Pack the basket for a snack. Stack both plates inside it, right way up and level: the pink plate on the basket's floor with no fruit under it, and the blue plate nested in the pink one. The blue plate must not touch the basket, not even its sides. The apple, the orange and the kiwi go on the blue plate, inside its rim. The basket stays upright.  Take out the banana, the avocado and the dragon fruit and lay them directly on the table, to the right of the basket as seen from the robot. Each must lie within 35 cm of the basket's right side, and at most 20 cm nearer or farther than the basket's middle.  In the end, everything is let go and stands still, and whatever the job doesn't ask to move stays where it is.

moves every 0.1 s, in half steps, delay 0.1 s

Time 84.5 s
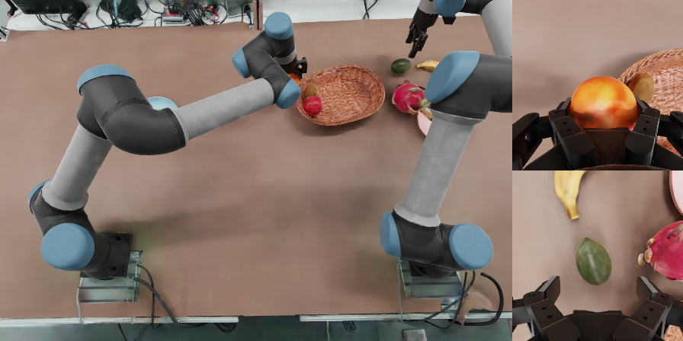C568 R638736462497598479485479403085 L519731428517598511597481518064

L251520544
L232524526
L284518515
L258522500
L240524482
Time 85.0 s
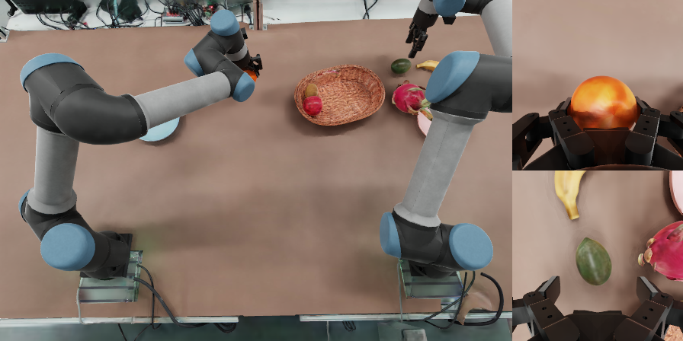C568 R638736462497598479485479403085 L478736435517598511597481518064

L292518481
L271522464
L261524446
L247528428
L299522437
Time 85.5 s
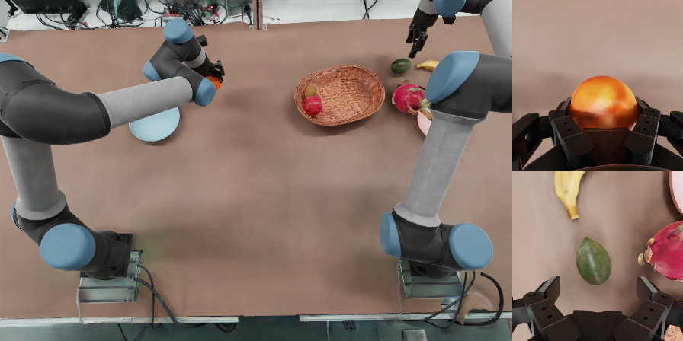C568 R638736462497598479485479403085 L447740431517598511597481518064

L305522425
L317522419
L323522411
L339520412502500498490
L365516420
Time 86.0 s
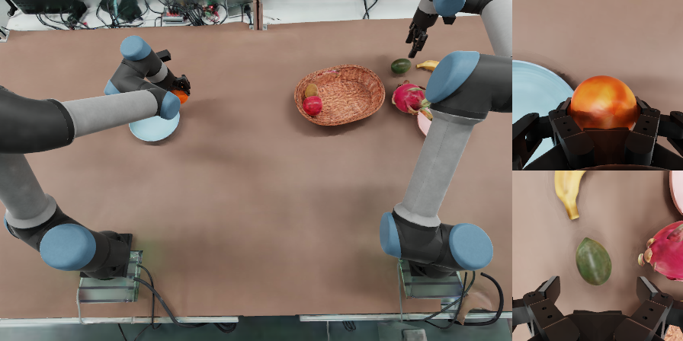C568 R638736462497598479485479403085 L414744418517598511597481518064

L401510438
L437506459
L464502475
L482500486
L490498492
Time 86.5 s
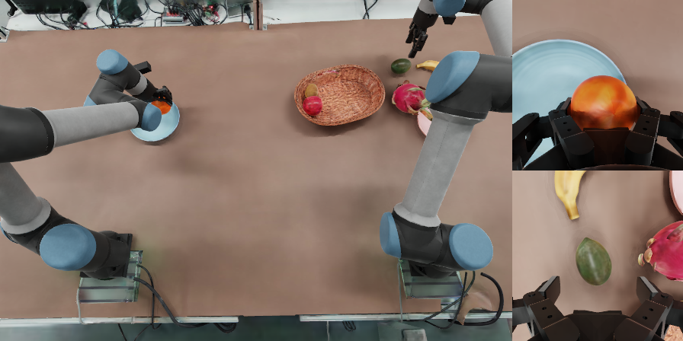C568 R638736462497598479485479403085 L403746411518598511596480518064

L494496496
L496496498
hold
hold
hold
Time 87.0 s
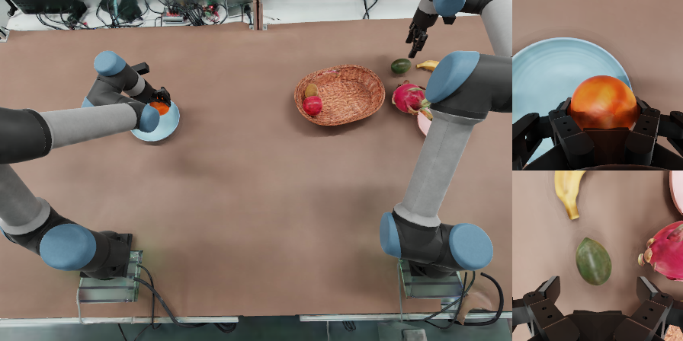C568 R638736462497598479485479403085 L402745411518598512596480518064

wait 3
L502508502
L504514504
L504520504
L504522504
L504524504
L504522504
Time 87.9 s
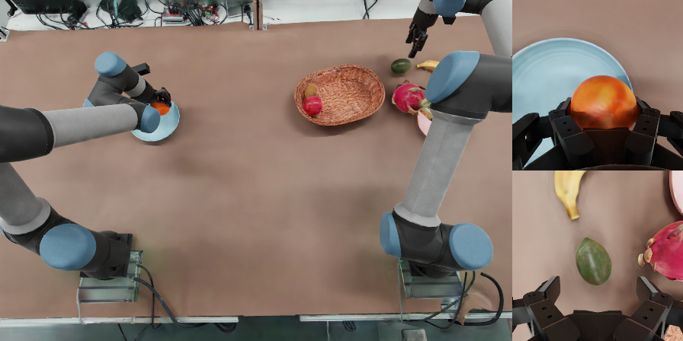C568 R638736462497598479485479403085 L402747411518598512596480518064

L502520504
L502520502
L502518500
L502518500
L502516500
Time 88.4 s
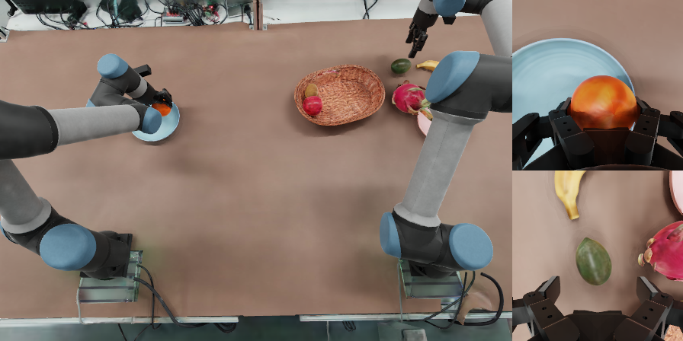C568 R638736462497598479485479403085 L402750412518598512596480518064

L500516498
L500516498
L500516498
L500514498
L500514498
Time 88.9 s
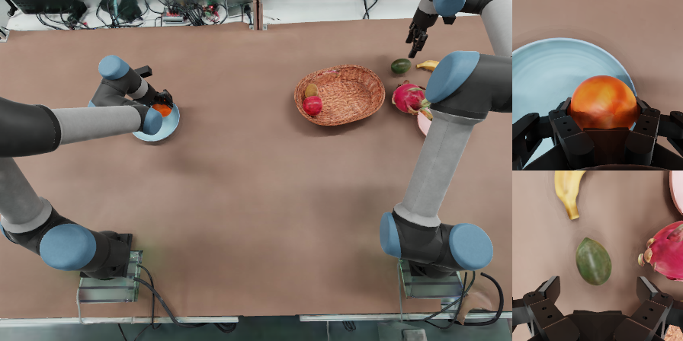C568 R638736462497598479485479403085 L402751412518598512596480518064

L500514498
L500514498
L500514498
L500514496
L500514496
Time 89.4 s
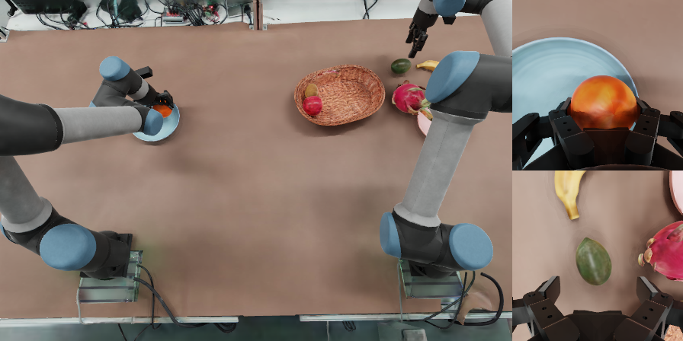C568 R638736462497598479485479403085 L402752412518598512596480518064

L500514496
L500514498
L500512498
L500510498
L500508498
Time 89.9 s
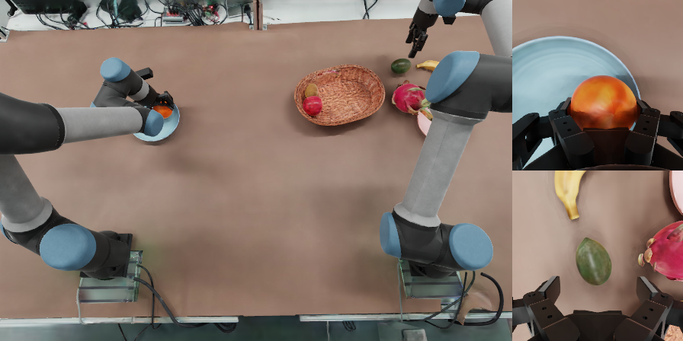C568 R638736462497598479485479403085 L402753412518598512596480518064

L500506498
L500504498
L500504498
hold
hold
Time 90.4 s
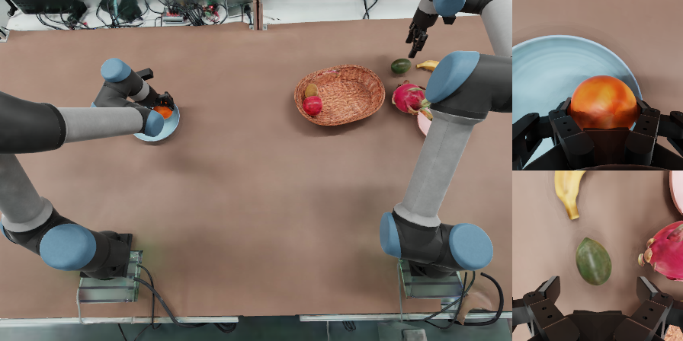C568 R638736462497598479485479403085 L402754412518598512596480518064

hold
hold
hold
L500498500502500500521
L500496500502500500521
L498492500500500500521
